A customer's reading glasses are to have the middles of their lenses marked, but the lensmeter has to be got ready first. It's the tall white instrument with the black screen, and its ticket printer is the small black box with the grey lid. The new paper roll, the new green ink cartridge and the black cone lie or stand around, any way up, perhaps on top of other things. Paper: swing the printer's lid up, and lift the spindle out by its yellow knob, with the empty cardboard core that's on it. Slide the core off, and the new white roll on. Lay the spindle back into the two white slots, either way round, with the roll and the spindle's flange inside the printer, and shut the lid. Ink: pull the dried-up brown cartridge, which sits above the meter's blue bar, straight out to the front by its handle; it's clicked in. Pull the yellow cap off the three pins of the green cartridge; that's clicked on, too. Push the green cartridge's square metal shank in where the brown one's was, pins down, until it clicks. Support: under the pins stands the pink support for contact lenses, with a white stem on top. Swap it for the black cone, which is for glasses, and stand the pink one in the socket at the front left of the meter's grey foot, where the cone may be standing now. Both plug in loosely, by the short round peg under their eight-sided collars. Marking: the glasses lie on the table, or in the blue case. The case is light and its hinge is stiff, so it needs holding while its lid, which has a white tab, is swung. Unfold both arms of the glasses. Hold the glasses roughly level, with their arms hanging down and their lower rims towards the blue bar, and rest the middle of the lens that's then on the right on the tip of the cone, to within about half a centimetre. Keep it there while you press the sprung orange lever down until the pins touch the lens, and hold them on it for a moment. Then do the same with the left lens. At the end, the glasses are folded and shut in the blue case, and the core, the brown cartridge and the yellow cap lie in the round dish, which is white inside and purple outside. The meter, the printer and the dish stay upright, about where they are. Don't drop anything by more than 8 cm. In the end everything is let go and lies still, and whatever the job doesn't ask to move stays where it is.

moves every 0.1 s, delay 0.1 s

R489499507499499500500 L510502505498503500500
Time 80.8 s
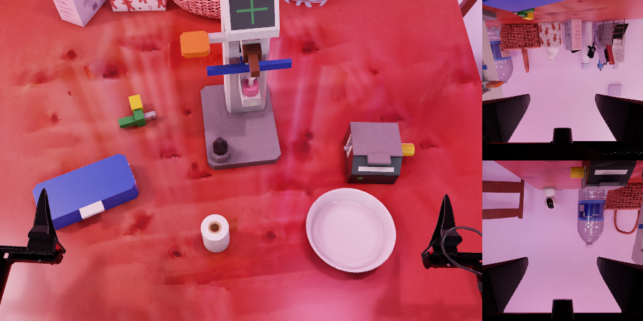C562 R580634310502506600400499502088 L429633311504503600400494504088

R479497514497498500500 L520503510497506500500
R474491518498499500500 L526502514497507501500
R473485520500500500500 L528500515498507501500
R472485521500500501500 L529498516499508500500
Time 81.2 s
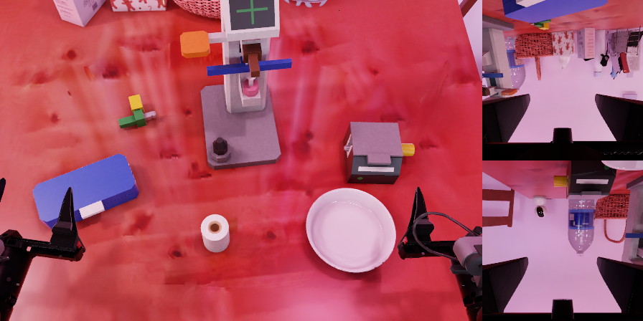C562 R569635316497514599400501496088 L439638315514512598401493515088

R483487514 L517494510501505499500
R482489514501500501500 L518496510501505499500
R476491517499499501500 L525502513499507500500
R469490521498498501500 L531505516497508500500
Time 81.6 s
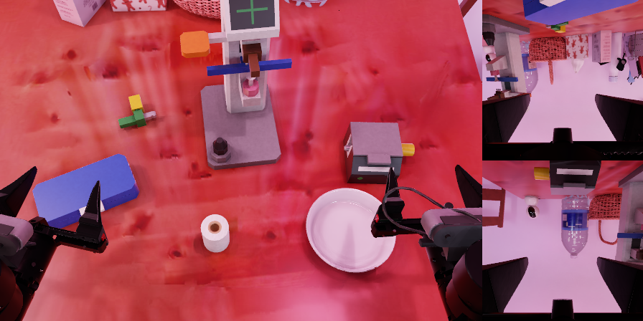C562 R560634322495517598400501494088 L447640319523516596403493524088

R480491515 L520498512500505499500
R480493515499499501500 L520499512500505499500
R474493518497499500500 L525505514498507499500
R468492521497498500500 L530508516497509499500
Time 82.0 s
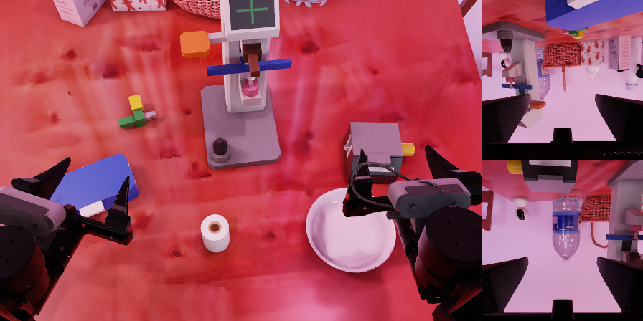C562 R551631329492520598400501492088 L456643324530521593405493532088

R480495514 L521503511499507499500
R480498514497499500500 L523504511499507499460
R474496518496498500500 L528509514498508500460
R469495520496498500500 L532512515497509500470
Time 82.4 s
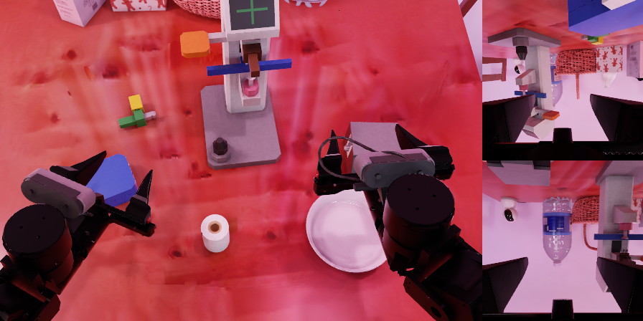C562 R541629336490524597401501489088 L465648328538525589409495541055

R476497515496498500500 L532512515497510499490
R483499511497499499500 L532514515497510499500
R486500509 L531516514496510500500
R491501506 L528515512497508500500
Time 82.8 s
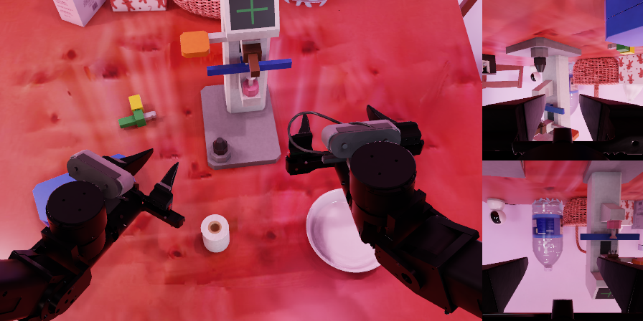C562 R534628341487527595401501487088 L477654334548530582414497552045

R497500503 L523513510497507500500
L519512508498506500500
L515509507498505500500
L513508505499504500500
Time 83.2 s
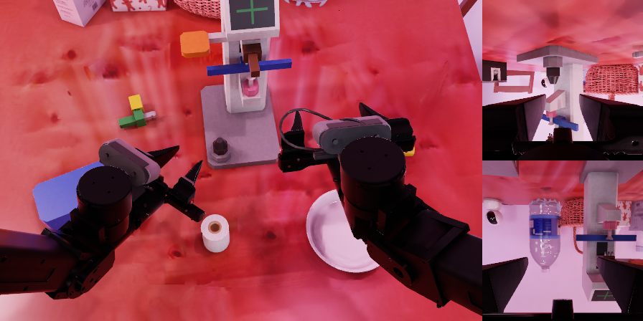C562 R533629341487527595401501487088 L484658337554533577418499558045

L508505503
L507506502499503500500
L507504503
L508505503499503500500
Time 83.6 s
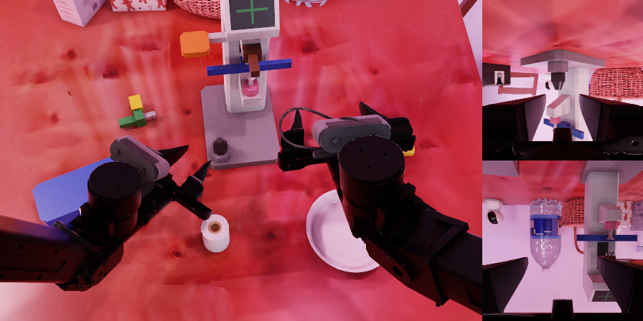C562 R533628341488528595401501487088 L486660338556534576420499560045

L507505503
L507506503499503500500
L506506502
L504503501
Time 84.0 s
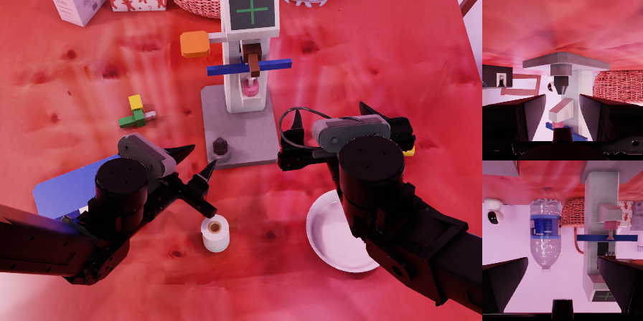C562 R533628341488528595401501487088 L489662340558535574421500562045

L502501500
L502501500
L502501500
hold
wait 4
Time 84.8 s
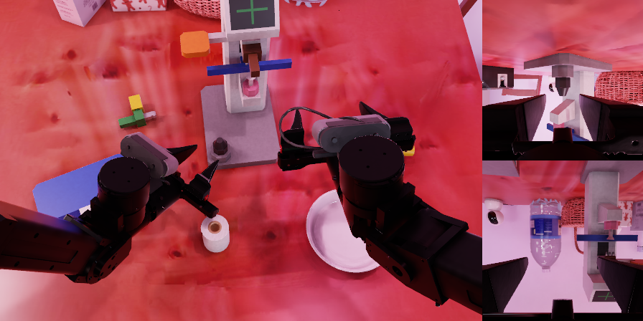C562 R533628341488528595401501487088 L489662340558535574421500562045

hold
hold
L504504506
L508507512
L509509515499500501500
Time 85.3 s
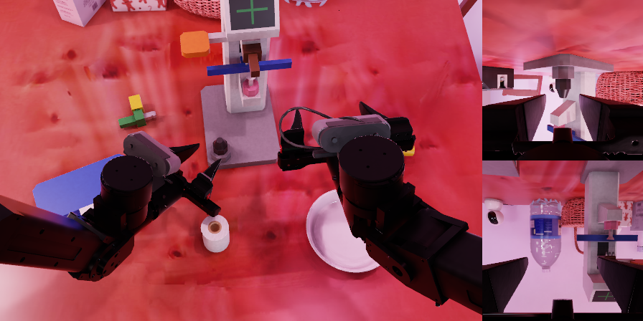C562 R533628341488528595401501487088 L491663342558535573422500562045

L509508514
L505506508
L504506506
L504505507
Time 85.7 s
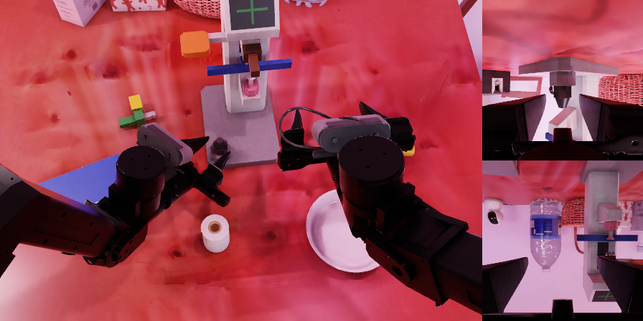C562 R533628341488528595401501487088 L494665346558535573422500562045

L502505504499499501460
L500504501499499501460
L499503500499499501470
L499503500499500500477
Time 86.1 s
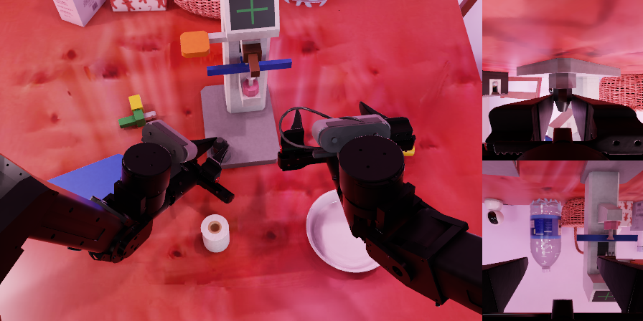C562 R533628341488528595401501487088 L495665347558535573422500562024

L499503500499500500477
L499503500499500500477
L499503500
L499503500
L499498499
L499493500
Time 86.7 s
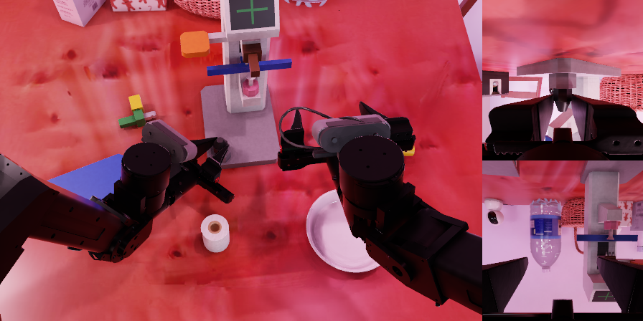C562 R533628341488528595401501487088 L495665347558535573422500562024

L499490500
L500487500
L500492500
L499496500
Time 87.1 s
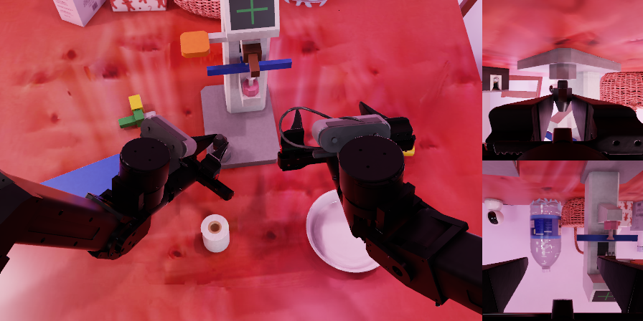C562 R533628341488528595401501487088 L495662347558536573422500563024

hold
hold
hold
hold
hold
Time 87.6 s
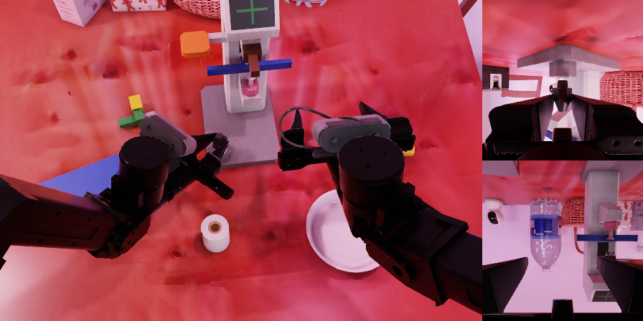C562 R533628341488528595401501487088 L495662347558536573422500563024

hold
hold
R491504503 L493500491
R481508507 L487499483
R472510510 L484496480
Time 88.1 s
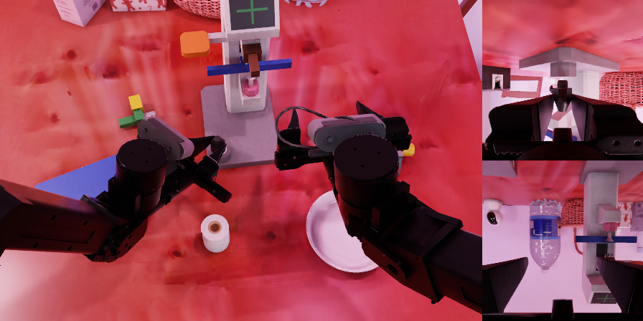C562 R529631343488528595401502487088 L492662343558537572422500562024

R469510512 L483494482
R472509511 L485494484
R475508510500500501460 L483493486
R479506509500500502460 L483491488
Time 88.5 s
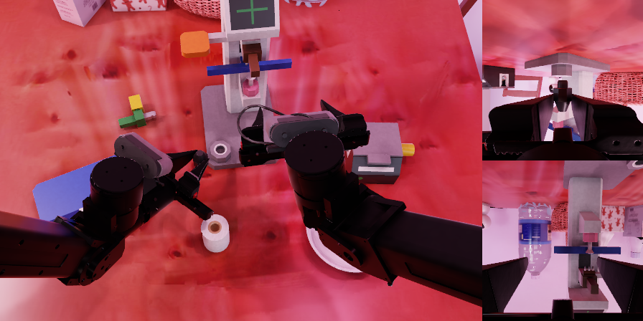C562 R519634346488528595401502487081 L486661337558537573422501562024

R482506507500500501470 L484492490
R485506506500501501488 L487495491
R488505505 L489497492
R493503503 L494499495
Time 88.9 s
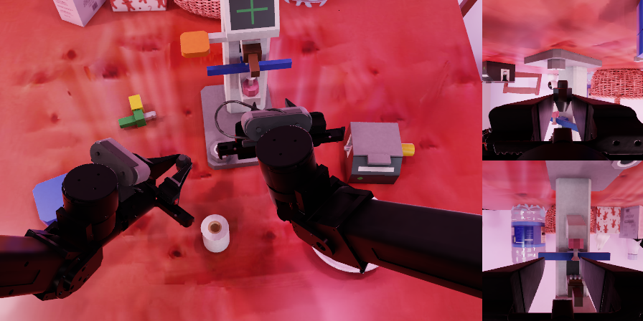C562 R512637349488529595401501487044 L480657334558535573421501562024

R495502502 L495499496
R494502503 L494498496
R493503503 L493497496
R493504502 L494498496
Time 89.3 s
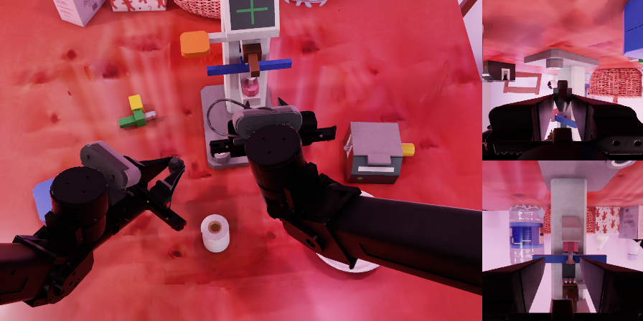C562 R510638351488529595401501487044 L478656332558535573422501562024

R494503502 L494499495
R495503502 L495499496
R497501502 L498499498
hold
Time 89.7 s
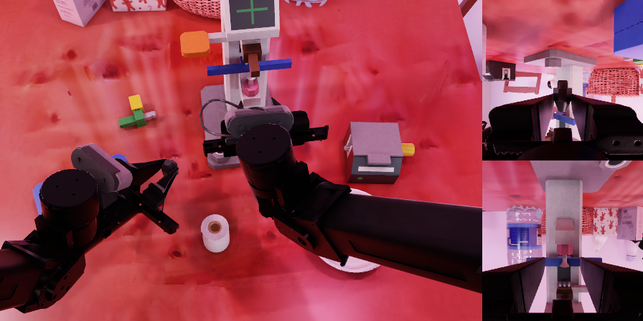C562 R508638351488528595401501487044 L476656331558536573422501562024

hold
hold
hold
hold
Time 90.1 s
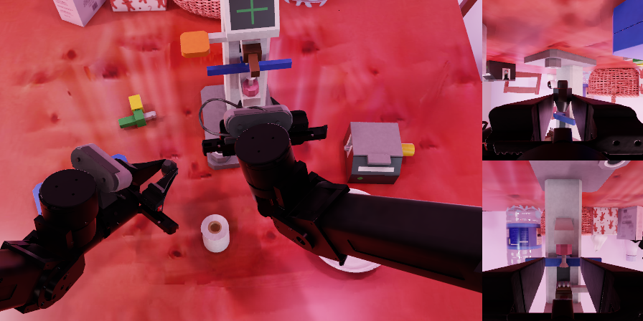C562 R508638351488528595401501487044 L476656331558536573422501562024

hold
hold
R499501508
R497503516
R496504521
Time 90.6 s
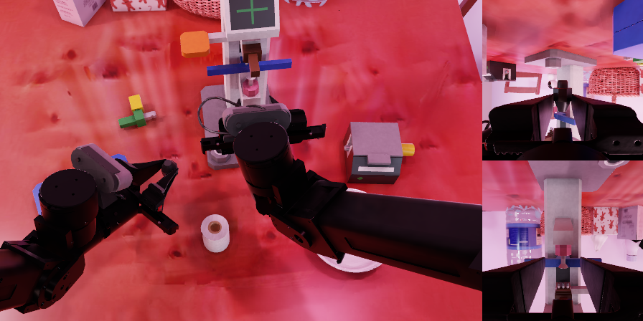C562 R507639354489528595401500488044 L476656331558536573422500562024

R496503520501499500500
R497502512
R497502509
R496502510
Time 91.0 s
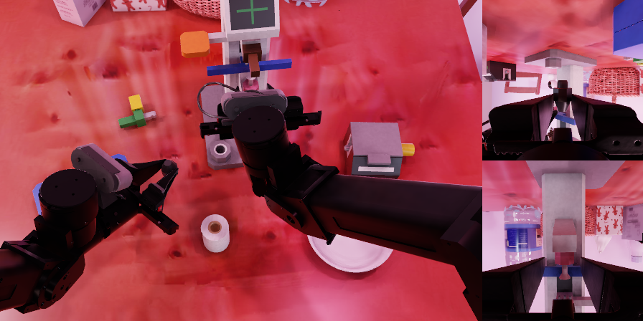C562 R507640360489527596401499489044 L476656331558536573422500562024

R498502508
R499502503499498499460
R499500500500498499460
R499501500500499499470
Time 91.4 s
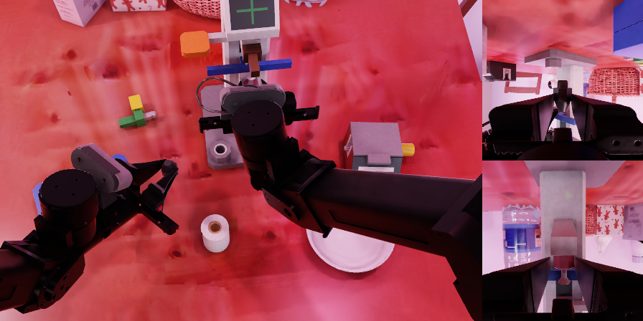C562 R506640361488527595401499488024 L476656331558536573422500562024

R500501500500499499477
R500501500500499499477
R500501500500499499477
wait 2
R500496500
R500491500
R500488500
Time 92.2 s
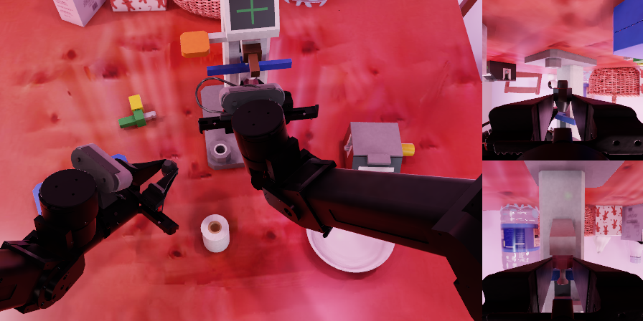C562 R506640361488528595401500487023 L476656331558536573422500562024

R500485500
R500490500
R500495500
R500497500
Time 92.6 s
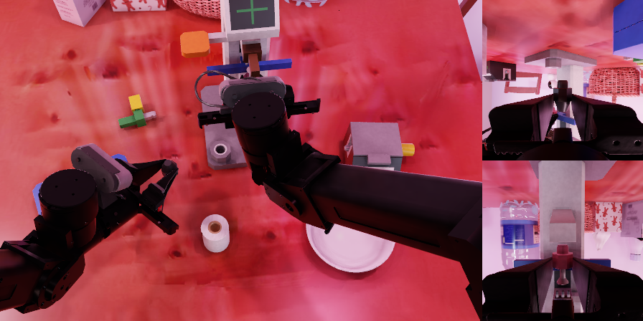C562 R506637362488527595401500487023 L476656331558536573422500562024

R500497500
R500497500
R500497500
R500497500
R500497500
R500497500
hold
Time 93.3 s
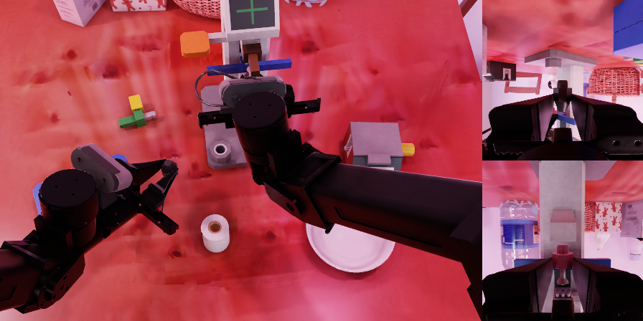C562 R506636361487527595401500487023 L476656331558536573422500562024

hold
hold
R501498490
R503498480
R503503471499497500490
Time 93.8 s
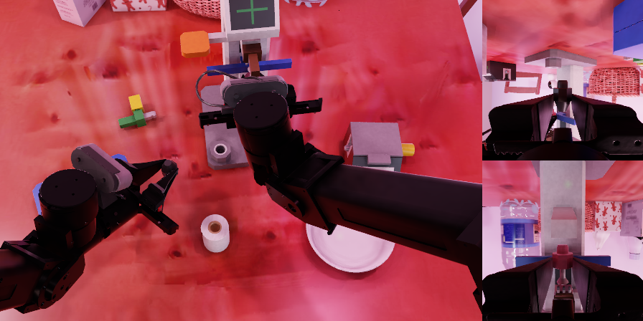C562 R506635358487527595401501486023 L476656331558536573422500562024

R503508469499494500490
R499515478500488500490
R494520486500482500490
R492522491500479500490
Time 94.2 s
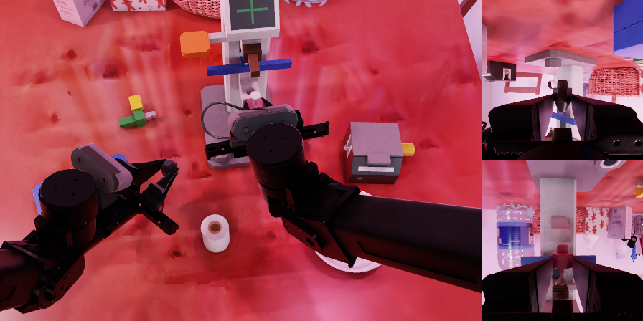C562 R507640350474529592404501473024 L476656331558536573422500562024

R492521491501478500490
R492522490501478500490
R492523489500477499490
R491523489500477499490
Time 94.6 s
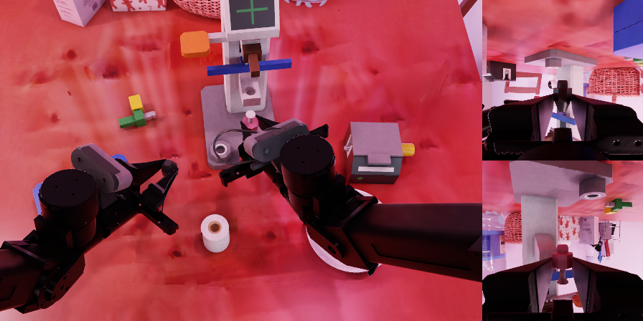C562 R504648347451529582414500448024 L476656331558536573422500562024

R492523489500478499490
R491524489500478499490
R490524490500478500490
R486517496500484500490
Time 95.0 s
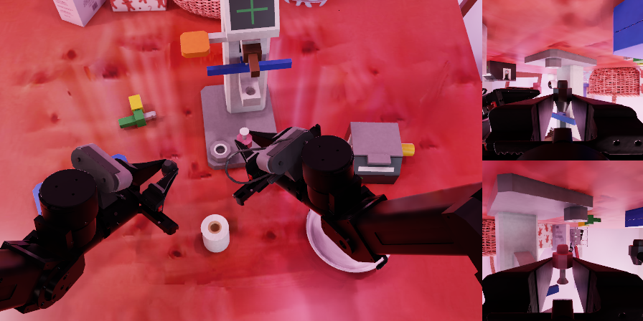C562 R502656344431530565431500427024 L476656331558536573422500562024

R484509502501491500490
R485503506501496500490
R489505504
R491506502
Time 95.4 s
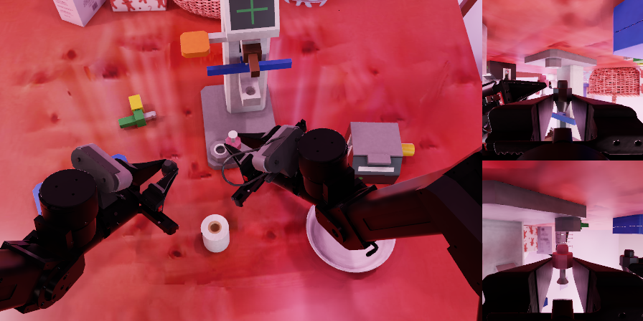C562 R497658346426529560437500422024 L476656331558536573422500562024

R492506502
R493505503
R494505503
R494505503
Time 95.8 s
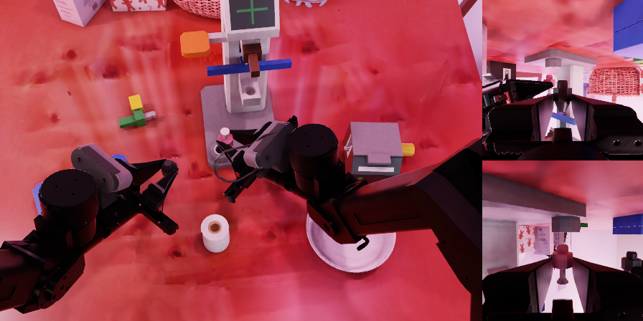C562 R494658348425529560438500422024 L476656331558536573422500562024

R495506502
R497505501
R499506500
R500505499
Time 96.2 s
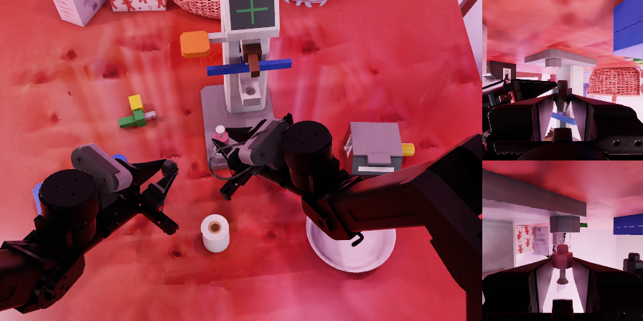C562 R492658349425529559438500421024 L476656331558536573422500562024

R500505499
R500505499
R501504499
R500504499
R500504499
R500504499
R501505499
R500504499
R500504499
R500504499
R501504499
R501504499
R500504499
R500503499
R500503499
R500504499
R500504499
R500503499
R501503500
R501503499
R500503499
R500503499
R500503499
R500503499
R500503499
R501503499
R501502500
R500502500
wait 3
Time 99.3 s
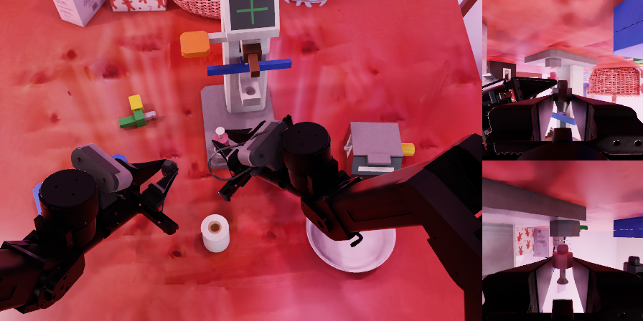C562 R492659348425530559438500421024 L476656331558536573422500562024

hold
R500501499500499501490
R499503498
R499502498
hold
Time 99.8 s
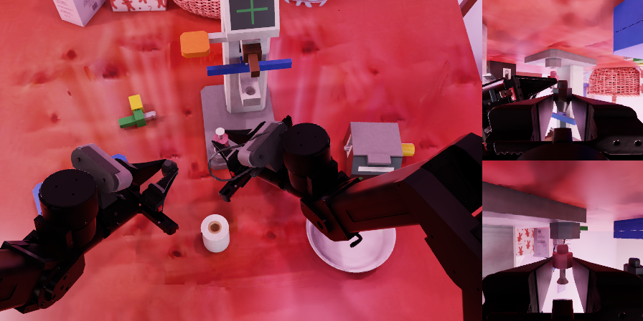C562 R492660349425529559438500421024 L476656331558536573422500562024

R500503498
R500507498
R500507499
R500507499
